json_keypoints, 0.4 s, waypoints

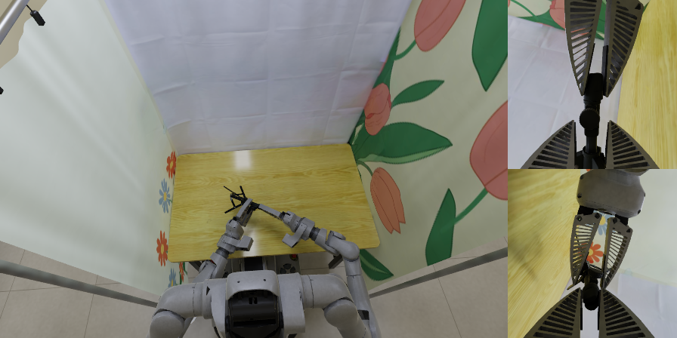R 392 -59 166, 58 80 -14, -10 24 97, 22. L 419 -5 154, 86 -51 -2, -14 -20 -97, 40. Camera -86 -16 1313, 51 -1 -86, -6 -100 -2
{"right": {"points": [322.3, -155.5, 182.0, 394.0, -64.0, 145.6, 389.8, -54.2, 185.9]}, "left": {"points": [316.0, 56.4, 156.5, 414.7, -11.3, 124.7, 423.3, 0.8, 183.3]}}

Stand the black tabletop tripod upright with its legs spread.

{"right": {"points": [323.3, -156.2, 182.9, 393.6, -62.1, 156.6, 391.6, -57.3, 176.0]}, "left": {"points": [323.1, 54.0, 155.2, 425.6, -8.0, 143.2, 428.4, -3.9, 162.6]}}
